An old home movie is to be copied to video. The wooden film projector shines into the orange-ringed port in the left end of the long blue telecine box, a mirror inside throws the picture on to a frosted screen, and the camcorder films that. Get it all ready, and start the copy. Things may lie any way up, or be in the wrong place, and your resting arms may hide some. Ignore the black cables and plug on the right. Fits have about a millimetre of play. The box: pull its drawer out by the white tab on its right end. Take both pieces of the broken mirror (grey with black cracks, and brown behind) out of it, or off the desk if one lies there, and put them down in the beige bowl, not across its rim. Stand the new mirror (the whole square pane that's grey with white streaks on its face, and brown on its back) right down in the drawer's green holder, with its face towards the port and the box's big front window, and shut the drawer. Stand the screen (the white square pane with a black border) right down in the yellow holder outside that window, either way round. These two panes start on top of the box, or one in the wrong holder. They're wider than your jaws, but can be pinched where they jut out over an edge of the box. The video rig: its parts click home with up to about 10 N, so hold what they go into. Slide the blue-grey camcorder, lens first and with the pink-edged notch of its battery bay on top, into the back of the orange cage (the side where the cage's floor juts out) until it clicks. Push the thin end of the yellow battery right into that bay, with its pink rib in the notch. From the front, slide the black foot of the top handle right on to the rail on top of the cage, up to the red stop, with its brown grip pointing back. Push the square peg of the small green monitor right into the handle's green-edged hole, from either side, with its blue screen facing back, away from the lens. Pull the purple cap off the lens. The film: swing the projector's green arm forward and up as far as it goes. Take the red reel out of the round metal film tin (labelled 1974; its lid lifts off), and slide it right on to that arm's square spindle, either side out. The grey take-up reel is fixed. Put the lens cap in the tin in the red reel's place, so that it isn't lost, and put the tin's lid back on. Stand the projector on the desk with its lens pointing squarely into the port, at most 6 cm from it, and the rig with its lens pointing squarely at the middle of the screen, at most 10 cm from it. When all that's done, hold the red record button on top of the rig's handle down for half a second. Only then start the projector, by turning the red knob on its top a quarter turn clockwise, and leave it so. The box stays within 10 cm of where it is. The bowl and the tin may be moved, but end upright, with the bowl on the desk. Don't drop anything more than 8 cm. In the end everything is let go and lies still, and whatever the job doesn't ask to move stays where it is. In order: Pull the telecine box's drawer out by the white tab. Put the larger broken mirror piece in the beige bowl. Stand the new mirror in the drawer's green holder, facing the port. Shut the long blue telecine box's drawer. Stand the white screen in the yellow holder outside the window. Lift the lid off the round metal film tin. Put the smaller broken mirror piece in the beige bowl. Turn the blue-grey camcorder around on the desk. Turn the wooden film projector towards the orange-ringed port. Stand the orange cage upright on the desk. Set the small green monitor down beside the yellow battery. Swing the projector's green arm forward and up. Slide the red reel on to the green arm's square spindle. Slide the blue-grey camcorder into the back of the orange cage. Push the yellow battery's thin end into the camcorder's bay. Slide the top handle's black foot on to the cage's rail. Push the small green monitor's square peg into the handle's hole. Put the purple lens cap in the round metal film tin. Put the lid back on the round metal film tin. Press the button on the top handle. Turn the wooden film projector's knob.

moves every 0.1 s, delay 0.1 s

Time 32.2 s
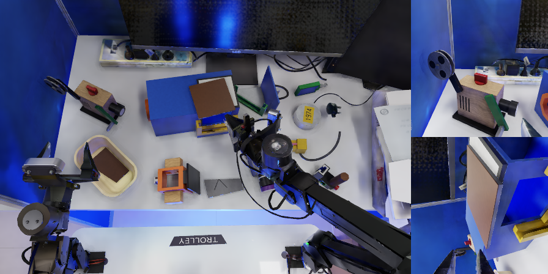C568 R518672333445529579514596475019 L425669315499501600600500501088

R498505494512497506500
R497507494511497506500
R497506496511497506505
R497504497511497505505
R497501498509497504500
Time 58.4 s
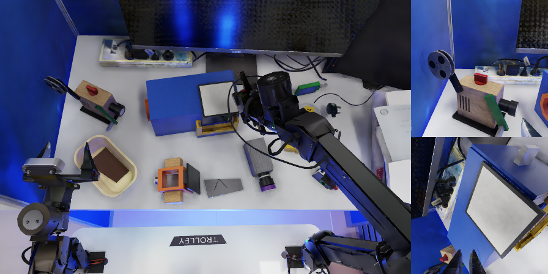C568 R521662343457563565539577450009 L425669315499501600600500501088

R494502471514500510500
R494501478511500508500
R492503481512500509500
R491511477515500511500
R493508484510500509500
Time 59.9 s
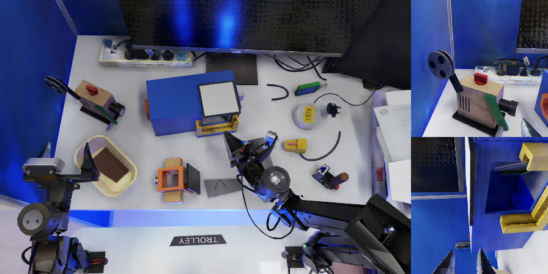C568 R517680326444510582506599492020 L425669315499501600600500501088

R497501504505498504506
R498502503504498503500
R498502503504498503500
R498504503503498503500
R498503502503498503500
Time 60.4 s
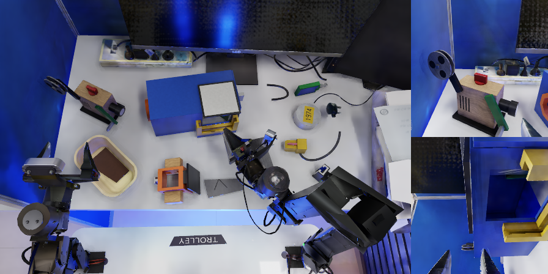C568 R517682329444503583501600498026 L425669315499501600600500501088

R497499501502498502500
R497498500
R498499499
R498500498
R498501498
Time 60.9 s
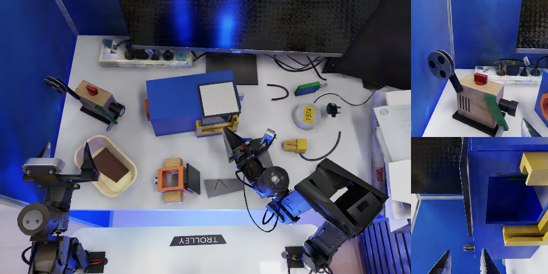C568 R517682329444500583500600500026 L425669315499501600600500501088

R498501498
R498501499
hold
hold
hold
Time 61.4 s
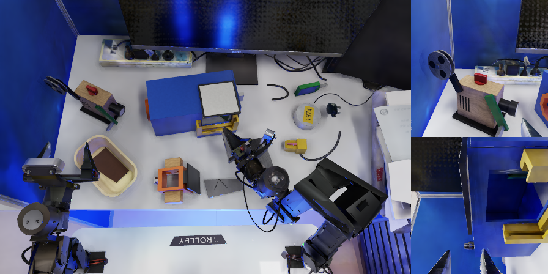C568 R517682329442500582500600500026 L425669315499501600600500501088

hold
R496499509
R492499518
R489501524
R487503525499499499500
R487504521
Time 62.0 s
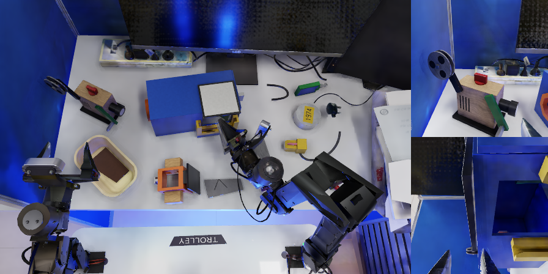C568 R513681336442498582498600501026 L425669315499501600600500501088

R489504517
R493503510
R497503506
R499503503499500499474
R500502501499500499474
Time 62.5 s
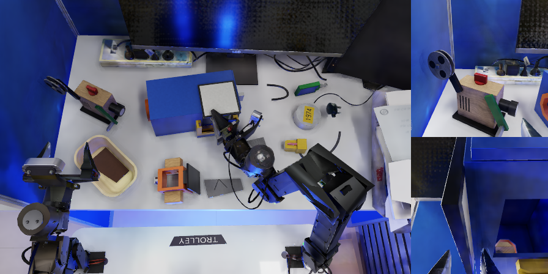C568 R509681342442499581499600501019 L425669315499501600600500501088

R500502501499500499488
R501501501
hold
hold
R502490499497500499496
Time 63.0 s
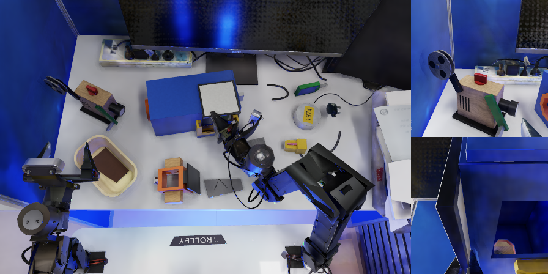C568 R509682342441499581499600500005 L425669315499501600600500501088

R503479497495500499496
R505473493489500499496
R507475490482499498496
R507479489478499498496
R507484488477499497496
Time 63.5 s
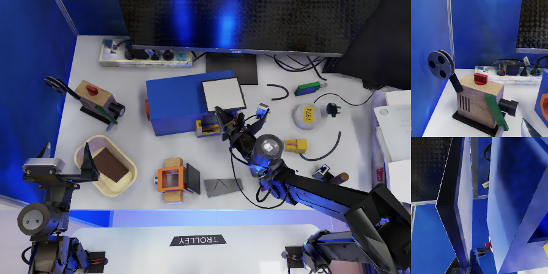C568 R511670340441513580501599485005 L425669315499501600600500501088

R506487487476499496496
R506485487477498497496
R505485488477498498496
R504486488477499498496
R503488489478499497496
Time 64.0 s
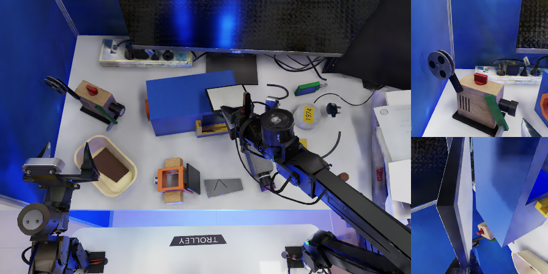C568 R514661335441543568507587451005 L425669315499501600600500501088

R503489489478499497496
R502493491478499498496
R500494492477499498496
R499497495478499498496
R498499496478499498496
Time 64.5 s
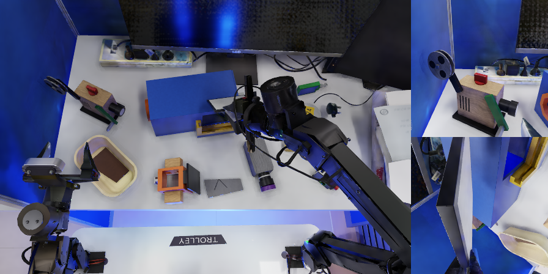C568 R515655332443566549512565425005 L425669315499501600600500501088

R497503498478499498496
R496504499478498498496
R497506501481499498496
R497507501484499499496
R496507502487499499496
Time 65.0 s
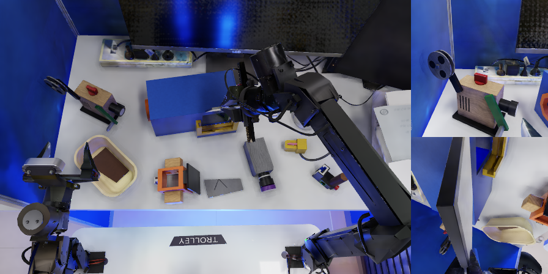C568 R513657334446581524515537408005 L425669315499501600600500501088

R496506503488499499496
R496507503489499499496
R496507503489499500496
R495508504490499500496
R495509505490499500496
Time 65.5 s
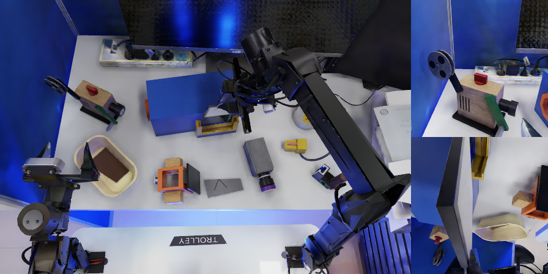C568 R511661337448585509517520403005 L425669315499501600600500501088

R495509505490499499496
R496509504491499499496
R497507502493499500496
R498505501494499500496
R497504502495499500496
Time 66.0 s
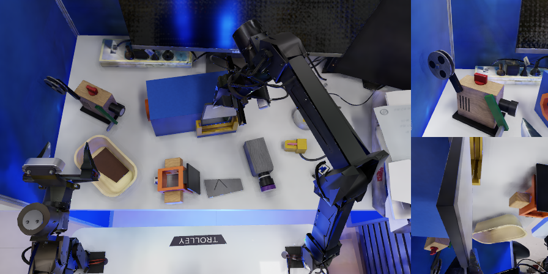C568 R509665340450587498517507402005 L425669315499501600600500501088

R497505502495499500496
R497505501495499501496
R498504501495499501496
R498501499497499501496
R499500498
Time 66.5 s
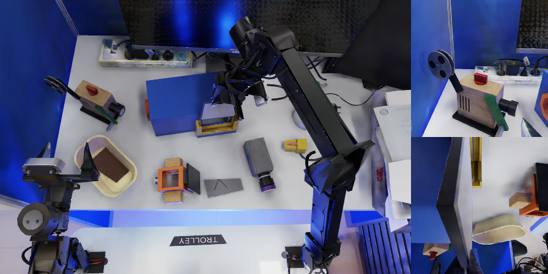C568 R508668342450586492518502402005 L425669315499501600600500501088

R499499497
R499499497
R499499497
R499499497
R500499498
hold
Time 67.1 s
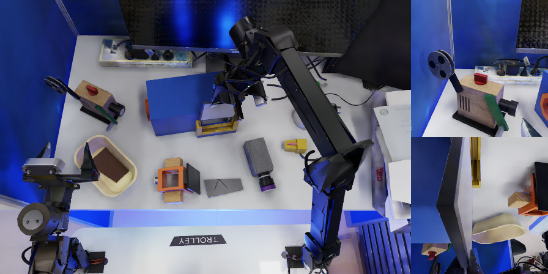C568 R508668341450586491518501402005 L425669315499501600600500501088

hold
hold
hold
R500502499500501500496
R501506498
R500504499
